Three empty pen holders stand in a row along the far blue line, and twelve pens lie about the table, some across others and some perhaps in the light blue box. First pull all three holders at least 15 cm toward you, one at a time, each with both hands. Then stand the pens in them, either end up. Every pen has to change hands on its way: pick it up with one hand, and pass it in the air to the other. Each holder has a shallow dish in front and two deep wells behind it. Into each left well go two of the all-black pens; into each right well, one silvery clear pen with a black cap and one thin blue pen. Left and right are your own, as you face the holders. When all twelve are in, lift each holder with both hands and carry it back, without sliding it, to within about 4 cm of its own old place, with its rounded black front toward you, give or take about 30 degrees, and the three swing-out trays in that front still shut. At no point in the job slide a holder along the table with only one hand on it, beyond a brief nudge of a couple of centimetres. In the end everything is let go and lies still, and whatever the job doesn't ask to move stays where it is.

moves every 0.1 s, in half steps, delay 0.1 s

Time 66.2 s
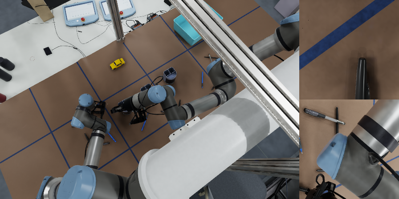C572 R455751315426567493440430461026 L401837336484599501492500400009

L516422490507480470492
L537398474510474459492
L556380461513468453492
L573366449514466449492
L585358441513466446492
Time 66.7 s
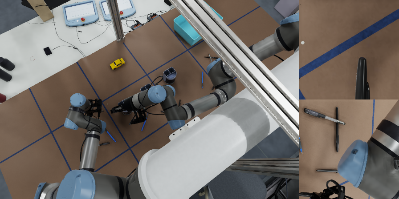C572 R455751315426567493440430461026 L405825334500600504503504400009

L591354437513466446492
L570388449510474459492
L572388448510474459492
L575384447510472459492
L581374443513470453492
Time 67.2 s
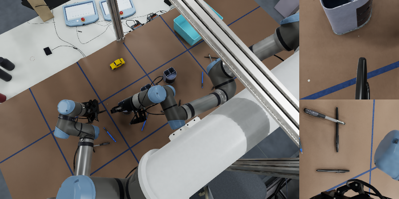C572 R455751315426567493440430461026 L417805326523596513521508403009

L588362438512468451492
L592356436512466448492
L594352433513466446492
L572388448509474458492
L571388445509474458492
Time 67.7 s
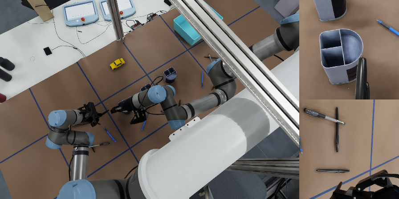C572 R455751315426567493440430461026 L428787319541588524537507408009

L561404452509474458492
L557410456510472454492
L541434466509478464492
L526458475506484474492
L514478483503492484492
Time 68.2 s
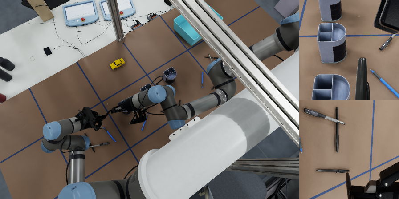C572 R455751315426567493440430461026 L439770312557574536552502415009

L506490489502496491492
L502498494
hold
hold
hold
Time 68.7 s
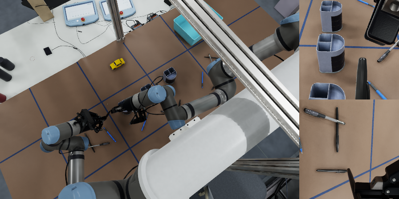C572 R455751315426567493440430461026 L440768310560570539555500416009

hold
hold
hold
R495504496500500500510 L505496504
R489508494500500500510 L511492506
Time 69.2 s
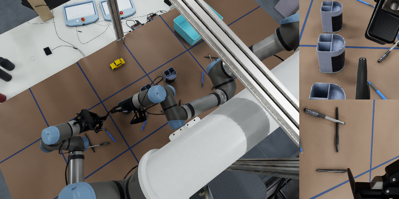C572 R455751315426567493440430461026 L440769310560570539555500416009

R485514493500500500510 L516486506
R479514493499500502510 L521482507
R477514494499500502505 L522480505
R475516495 L523478503
R481510495 L519482502
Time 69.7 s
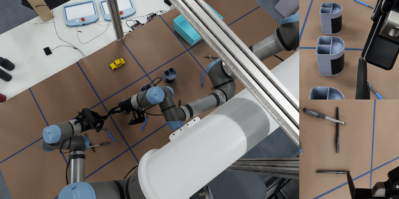C572 R453754314426567493440430461036 L442767311559570539555500416009

R487506497 L513488500
R491502498500500500464 L508492499
R496498499500500500464 L504496498
R496498499500500500464 L501498498
R497496500 L501498498
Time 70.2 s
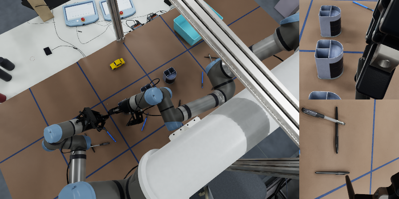C572 R451755314426567493440430461031 L444765311559570539555500416009

R497498500500500500473
R499498502500500500488
R499498502500500500490 L501498498500500500524
R500498503500500500490 L501498498500500500524
R500498503500500500490 L503498500500500500524
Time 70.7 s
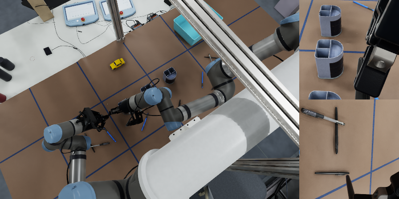C572 R451755314426567493440430461010 L444765311559571539555500416009

L502498501500500500524
R509488508499500502491 L491488495500500500519
R520478511500500500492 L483480489
R529466519500500500492 L473468483
R538462523 L464458478
